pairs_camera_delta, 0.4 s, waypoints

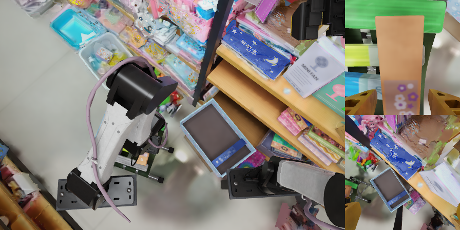R 289 -168 463, -1 -18 98, 100 -4 0, 94. L -92 96 912, 5 9 100, 97 24 -7, 51. Camera 704, 0 -28 -96

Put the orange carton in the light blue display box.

R: position x=+0 y=+0 z=+0 | L: position x=-1 y=+0 z=+0 rotation rx=+0.0 ry=+0.0 rz=+0.0 grip=-5
